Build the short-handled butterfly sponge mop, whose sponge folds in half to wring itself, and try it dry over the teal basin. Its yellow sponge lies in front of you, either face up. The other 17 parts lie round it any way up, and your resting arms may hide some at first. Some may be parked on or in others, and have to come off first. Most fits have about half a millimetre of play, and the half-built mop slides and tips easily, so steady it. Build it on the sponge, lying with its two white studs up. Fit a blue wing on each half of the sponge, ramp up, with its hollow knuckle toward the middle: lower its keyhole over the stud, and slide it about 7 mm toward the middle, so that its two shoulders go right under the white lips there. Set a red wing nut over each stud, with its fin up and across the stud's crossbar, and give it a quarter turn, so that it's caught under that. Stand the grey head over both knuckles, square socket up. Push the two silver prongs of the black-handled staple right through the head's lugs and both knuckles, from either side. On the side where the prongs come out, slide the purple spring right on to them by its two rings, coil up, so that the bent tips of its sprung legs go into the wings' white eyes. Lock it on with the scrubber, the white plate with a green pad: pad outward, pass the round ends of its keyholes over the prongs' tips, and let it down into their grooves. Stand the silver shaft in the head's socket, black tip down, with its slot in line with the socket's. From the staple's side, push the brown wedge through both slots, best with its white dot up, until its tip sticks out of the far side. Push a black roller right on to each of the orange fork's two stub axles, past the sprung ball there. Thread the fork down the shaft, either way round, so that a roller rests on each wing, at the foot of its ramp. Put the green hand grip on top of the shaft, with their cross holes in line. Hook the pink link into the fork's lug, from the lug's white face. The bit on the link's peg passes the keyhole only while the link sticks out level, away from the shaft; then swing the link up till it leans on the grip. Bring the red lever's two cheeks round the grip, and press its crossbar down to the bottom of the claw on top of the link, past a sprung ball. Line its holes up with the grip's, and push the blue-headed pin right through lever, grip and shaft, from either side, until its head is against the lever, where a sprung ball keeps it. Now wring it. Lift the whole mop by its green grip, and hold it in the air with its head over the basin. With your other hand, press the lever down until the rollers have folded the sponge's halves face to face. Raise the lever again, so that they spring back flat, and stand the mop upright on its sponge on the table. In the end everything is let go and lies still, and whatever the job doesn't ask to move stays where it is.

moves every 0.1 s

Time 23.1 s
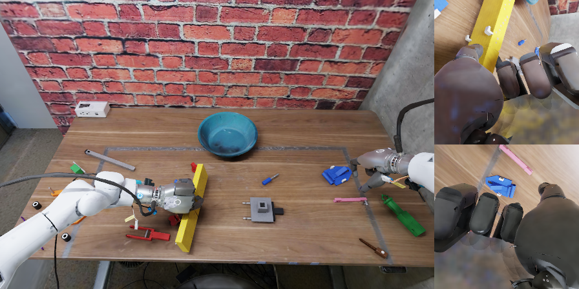C549 R609675367500600499490499401040e627621246 L479702369527570566596477485019e386634279

R499498502
hold
hold
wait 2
L501504500500499502490
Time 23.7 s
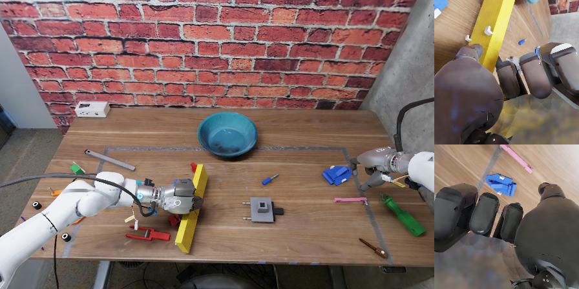C549 R609674367500600500490500400040e627621246 L478702369527570567596477485019e386634279

L502508500500498504490
L505510499501499505490
L507510498501500506490
L507509498501500508490
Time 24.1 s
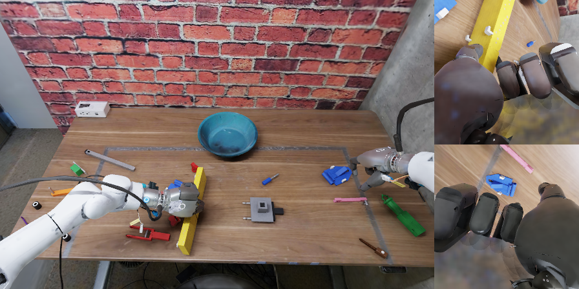C549 R609674367500600500490500400040e627621246 L479707368518571568598487487019e387635280

L508505499501500509490
L511500500502501512490
L513499500503501515490
L518498498503501519490
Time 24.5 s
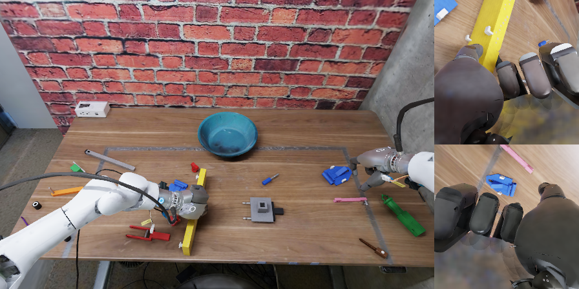C549 R609674367500600500490500400040e627621246 L481709368507571570599503487019e390636284

L522497497504501522490
L525498496504502525490
L527499495503502525490
L530502494504502529490
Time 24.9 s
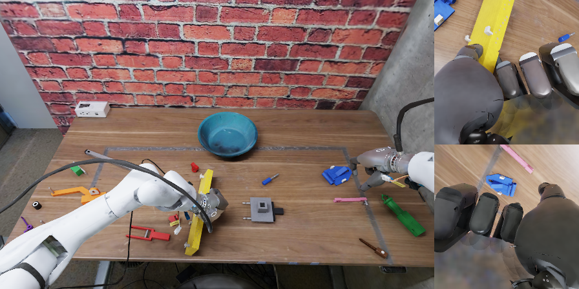C549 R609674367500600500490500400040e627621246 L488709368478563575590543490019e409642299

L533504495504502533490e588501548
L533507494503502532490e582477550
L522508500505501535490e584470542
L512507504506501531490e573474528
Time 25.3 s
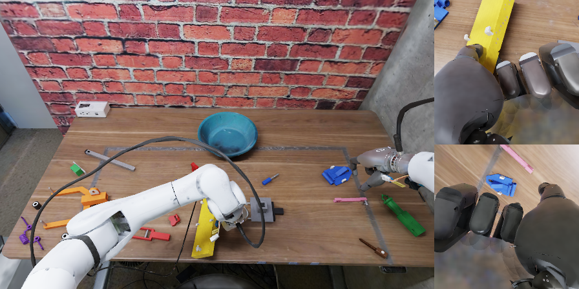C549 R609674367500600500490500400040e627621246 L498712364458547577568573492019e437640312

L508505504505502523490e557479516
L502502505503501511490
L499499505501500504490
L498498503
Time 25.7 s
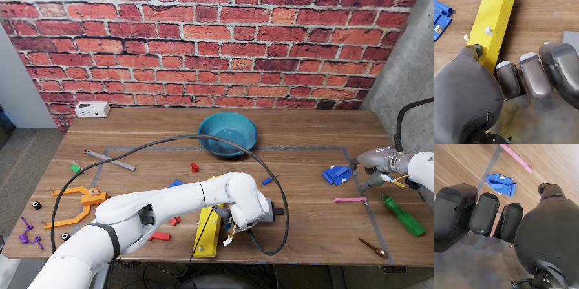C549 R609674367500600500490500400040e627621246 L500714365453539579557582494019e449635315

L499498502
L499498502
L499498502
L499498502
L499498502
L499498502
L499499502
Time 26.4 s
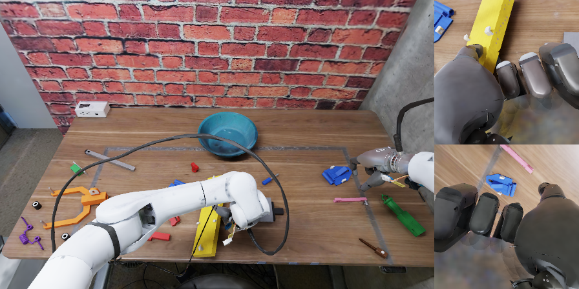C549 R609674367500600500490500400040e627621246 L500713365452538579556582494019e450635315

hold
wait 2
L500500501501501500517
L500500501501501500517
L500500499500500500513e499492505
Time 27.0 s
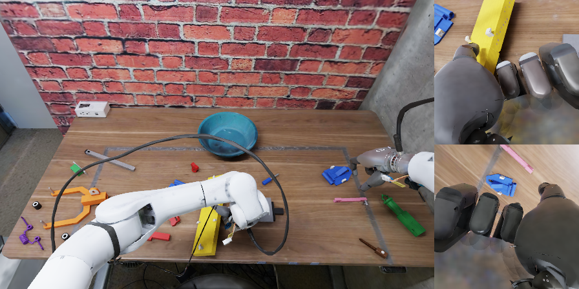C549 R609674367500600500490500400040e627621246 L500713366453537580556583494029e449635315

Le500492505
L502499501500500501505
L506500500500500500505
L510500498
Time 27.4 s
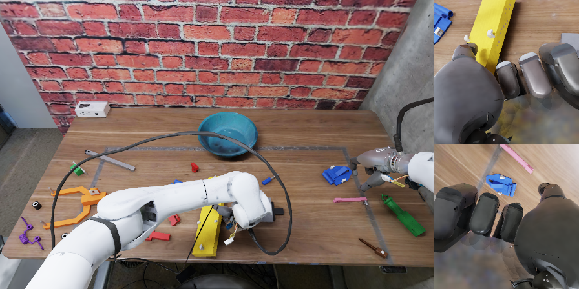C549 R609674367500600500490500400040e627621246 L501713365453538580556583494034e451632317

L510500498e508483508
L509500498e507479510
L505496503
L504496503
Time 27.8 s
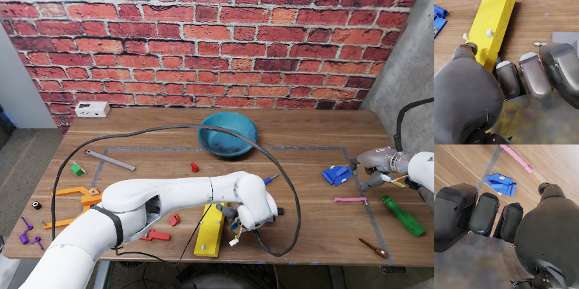C549 R609674367500600500490500400040e627621246 L505713365453538580556583494034e453627319

L507497499
L507497498e508484506
L505499499e506485506
L500497504
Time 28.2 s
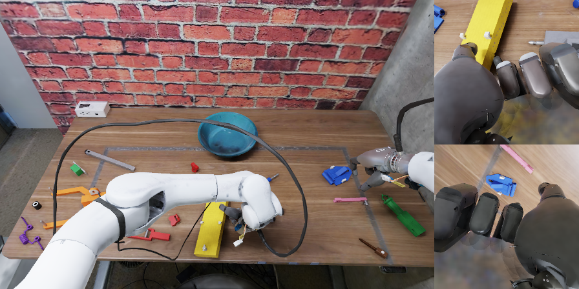C549 R609674367500600500490500400040e627621246 L507712364453538579556582494034e456623320

L498499502
hold
hold
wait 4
R507508510502500498500 L503485499
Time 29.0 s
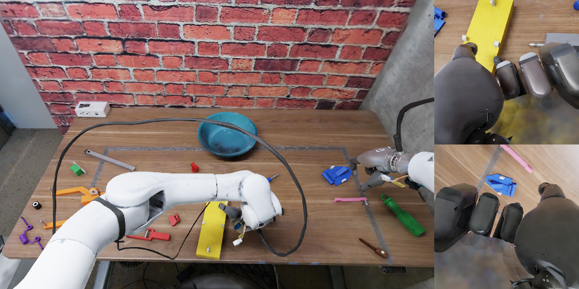C549 R609675368500600501490501400040e627621247 L506711364453538579556583494034e454623321

R514516520504499496500 L506470498
R518529531505496492500e496509521 L508473497498492486500
R519537539505494490500e492517529 L506485492496484471500e441500503
R510543543504491489500 L499498486493478464500e419515491
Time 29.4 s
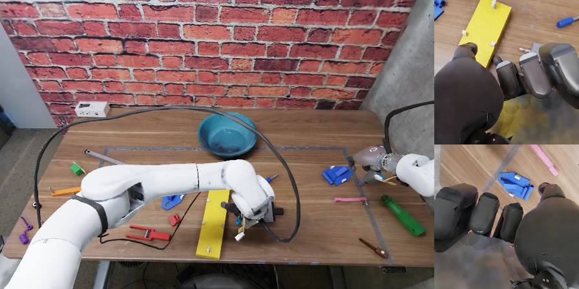C549 R617687381512599508498509400040e625625255 L509703361453554570576565500034e441622321

R505542545504488486500 L497504483492478462500
R497540544502484484500 L498508481492477461500
R492539542501482484500 L496509479492477461500
R492529536500482484500 L496511477491477462500
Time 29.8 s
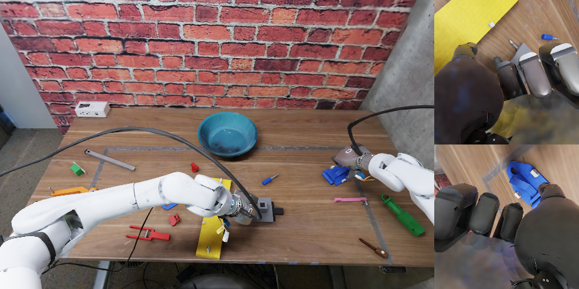C549 R616703397532594516523509403040e619631272 L511704355473582550596517523034e411632307

R494523528498483485500 L495512477491477462500
R498514521498486487500 L494513477491477462500
R501509515498490490500 L493515476490477463500
R502504508499495495500 L493516476490477463500
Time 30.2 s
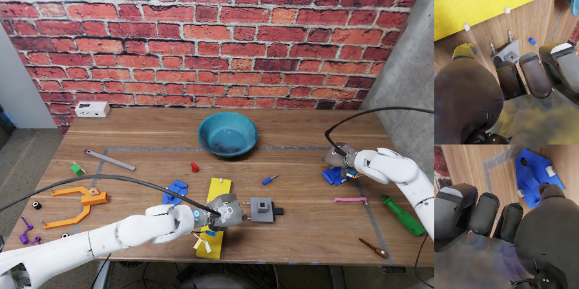C549 R616709404543588520541501409040e614631282 L511706349511593536580471552034e392640283

R501501503 L494517475490477463500
L494518476491480468500
L495519478492483473500
L497514483494487480500
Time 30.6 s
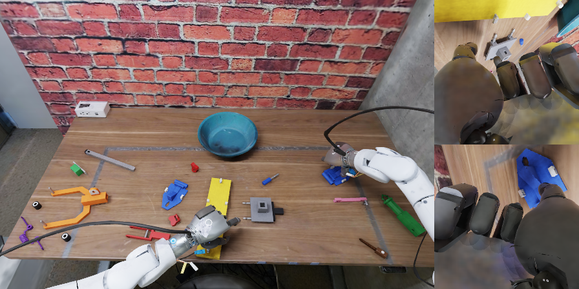C549 R616710405544588520541500409040e613631283 L510708343540585533548450572034e388646266

L498512487495490485500
L500506493497495492500
L499505497
hold
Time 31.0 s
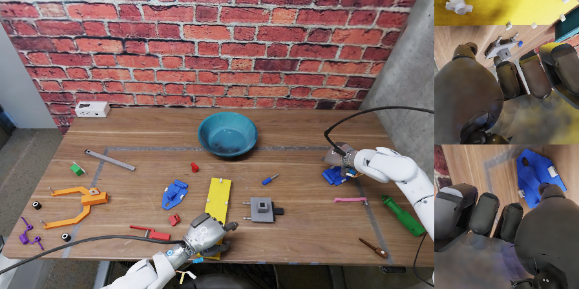C549 R616710405544588520541500409040e613631284 L510711340548581533535448578034e390649261

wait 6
R507503503
R515507506500501499500
R519509508
R515508507
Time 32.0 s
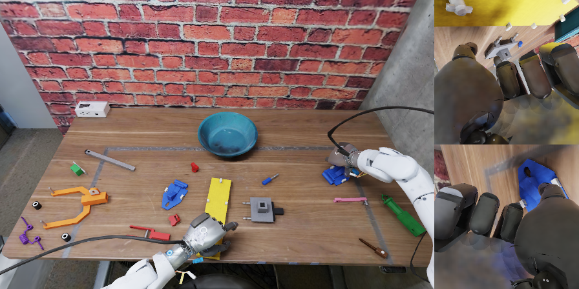C549 R622712407545587520541500409040e612631286 L510711340548581533535448578034e390649261

R511506506500501499500
R508506504
R504507503
R504507502
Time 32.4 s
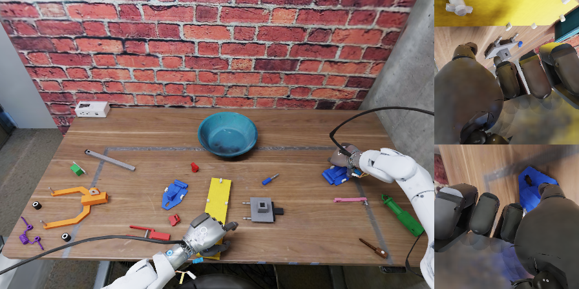C549 R625715408545587519540500408040e610631289 L510711340548581533535448578034e390649261

R503506503
R503506503
R503506502
R502504501
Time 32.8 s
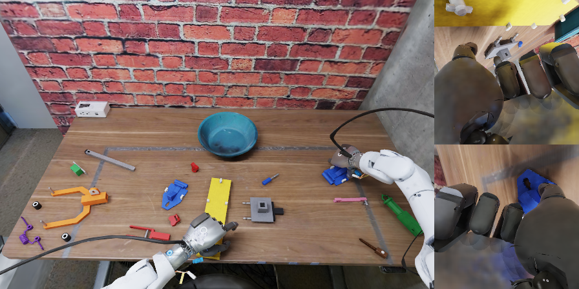C549 R626717409546587519540500408040e608631291 L510711340548581533535448578034e390649261

R501503501
R501502502
hold
hold
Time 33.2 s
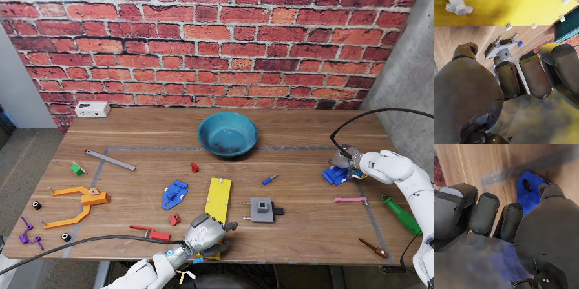C549 R627718409546587519540499408040e608631292 L510711340548581533535448578034e390649261

R499500501501500500461
R499500500501500500461
R499501499500500500488
R500502498499500500488
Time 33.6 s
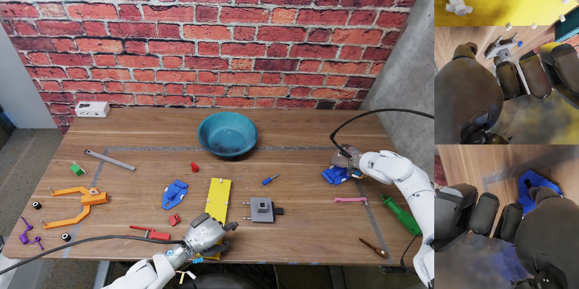C549 R626718409546587520540500408015e608631291 L510711340548581533535448578034e390649261

R500502498499500500488
hold
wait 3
R500489499
R500477499
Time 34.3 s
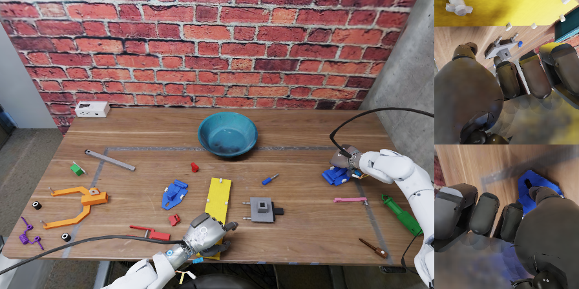C549 R626717408546587519540499408015e608631291 L510711340548581533535448578034e390649261

R485466505501497501490
R470462509502494501490
R450468511502489501490
R442472512502487501490
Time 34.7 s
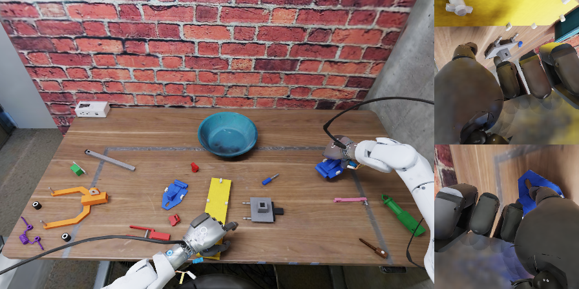C549 R613705411543587523549499413015e610628290 L510711340548581533535448578034e390649261

R436477510501486501490
R432480509501486502490
R430483506502485502490
R430485503502485501490
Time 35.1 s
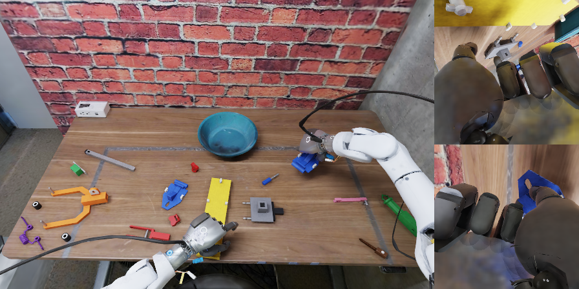C549 R587699413536587532565501424015e607628294 L510711340548581533535448578034e390649261

R429488499501485501490
R429490496501485501490
R430492493501485501490
R430495490501484501490
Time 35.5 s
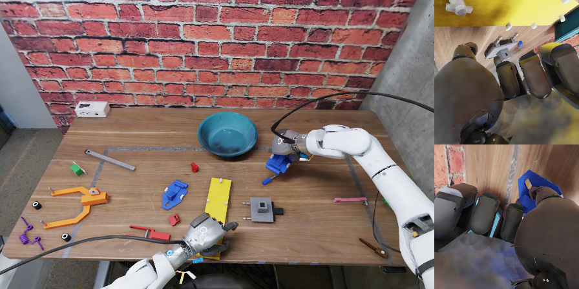C549 R560696411528588539579502439015e603630298 L510711340548581533535448578034e390649261

R431498487502484501490
R432500484502484501490
R433504480501484501490e488502508
R433506477501484501490e486502509
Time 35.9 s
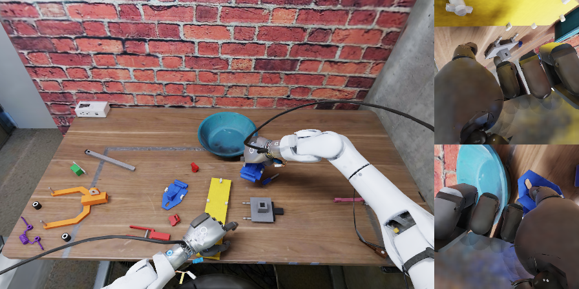C549 R533698405518587545591503458015e597632301 L510711340548581533535448578034e390649261

R436509475501485500490
R437512472501485500490
R446514473501486501490
R455515475501488501490
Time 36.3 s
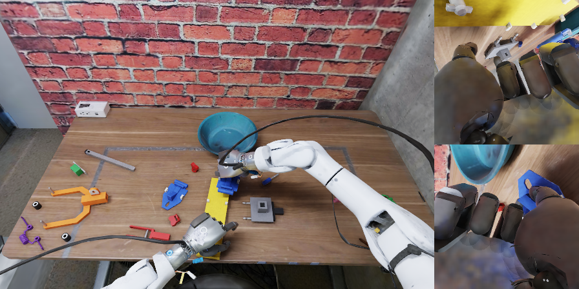C549 R511703396509587549597503477015e591634303 L510711340548581533535448578034e390649261

R469515481501491500490
R475514484500493501490
R488508492500497501490
R496503497
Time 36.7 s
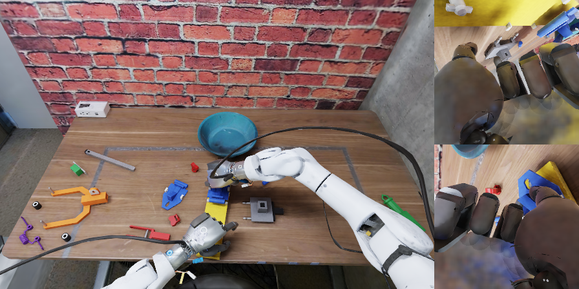C549 R503708391505587550599504484015e589637304 L510711340548581533535448578034e390649261

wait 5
R500500501
R500501501
hold
R500502501
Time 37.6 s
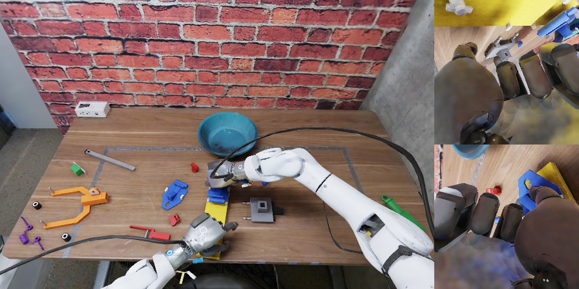C549 R503708391505586550599504484015e589637303 L510711340548581533535448578034e390649261

R500502501
R500502500
R499502499
R499503499
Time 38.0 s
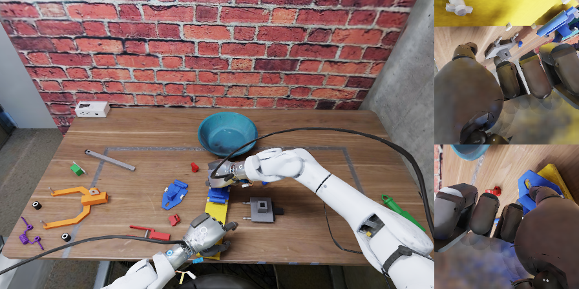C549 R503708391505586550599504484015e589637303 L510711340548581533535448578034e390649261

R499503499
R499503499
R499503500
R499504499
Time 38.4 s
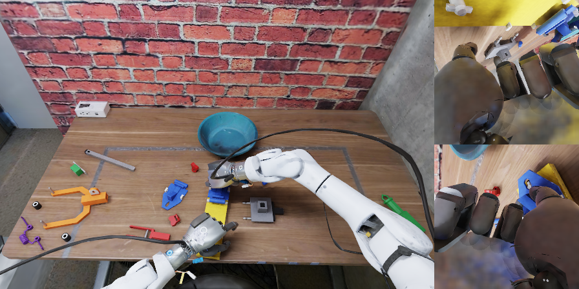C549 R503709391505586550599504484015e589637303 L510711340548581533535448578034e390649261

R499504499
R499504499
R500504499
R500505499
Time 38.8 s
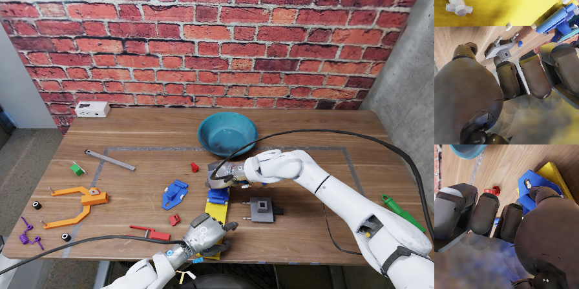C549 R503710391504586550599505484015e588637303 L510711340548581533535448578034e390649261

R500505500
R500506500
R499504500
R499504499
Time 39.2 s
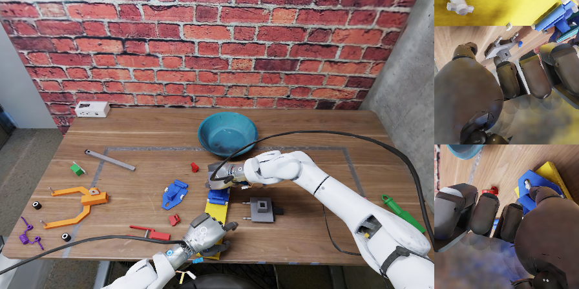C549 R503711391505586550599504484015e588638303 L510711340548581533535448578034e390649261

R499504499
R499505499
R499504499
R500504499
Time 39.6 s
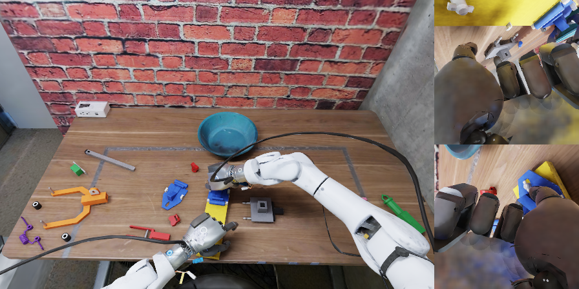C549 R503712391505586550599504484015e588638303 L510711340548581533535448578034e390649261

R500503499
R500503499
R500502499
R500502499
R500502499
R500502499
R500502499
R500502499
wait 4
R500501498
R500501497
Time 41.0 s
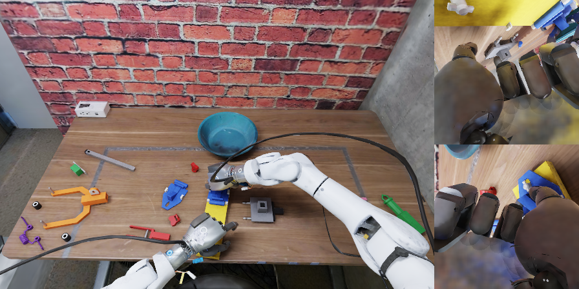C549 R503713391504586551599504484015e588638303 L510711340548581533535448578034e390649261

R500501496
R500501495499500501490
R500501495
R500501495
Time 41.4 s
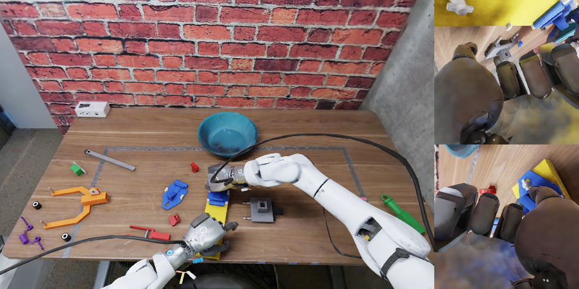C549 R503713391504586550599505484015e588638302 L510711340548581533535448578034e390649261

R500500495
R500500495
R500500496
R500500496
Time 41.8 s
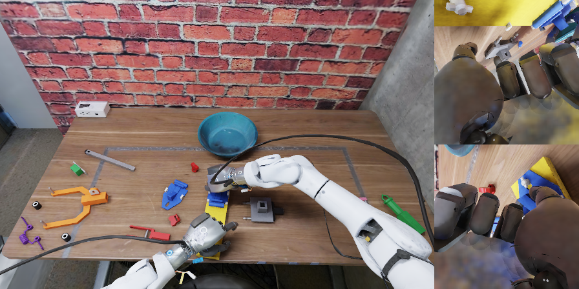C549 R502713389504586550599505484015e589639302 L510711340548581533535448578034e390649261

R500500497
R501500497
R501500498
hold
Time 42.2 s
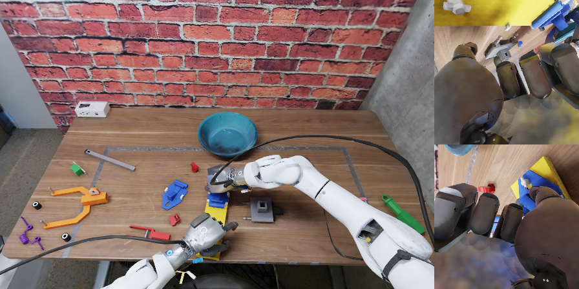C549 R503713389504586550599505484015e589639302 L510711340548581533535448578034e390649261

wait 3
R500500499500500501518
R500500499500500501518
R500500499500500500515
R499497502
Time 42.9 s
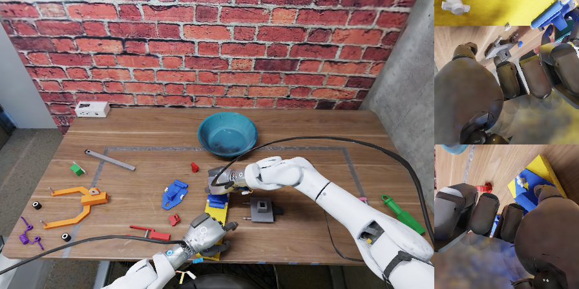C549 R503714388504587549599505484027e589639301 L510711340548581533535448578034e390649261

R499496503
R499496503
R498496503
R498496503
R499496503
R499496503
R498496503
R499496503
R499496503
R499496503
R499496503
R499496503
R499496503
R499497503
R499497503
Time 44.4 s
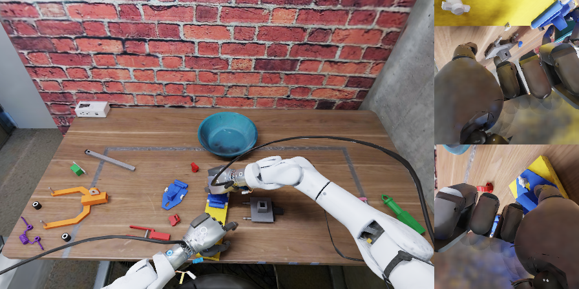C549 R503713388504587550599505484028e589639301 L510711340548581533535448578034e390649261

R499499502
R499499501
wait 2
R499491496 L492496491498503502500
R499483491 L483493483496507505500
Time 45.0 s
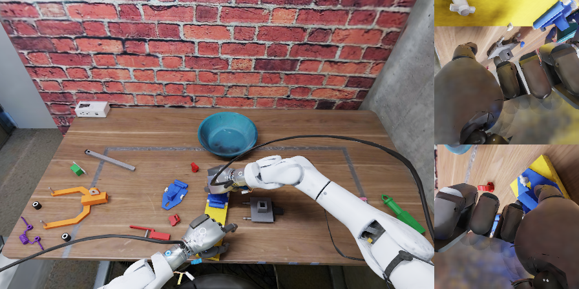C549 R502711387504587550599505484028e590639301 L508711337547583529538451578034e387645261

R490478489500501502509 L470489476493512509500
R482479488499503502509 L463487473491516512500
R464488490496505504505 L456483476490517514500
R449495494495506505500 L452482479490516516500
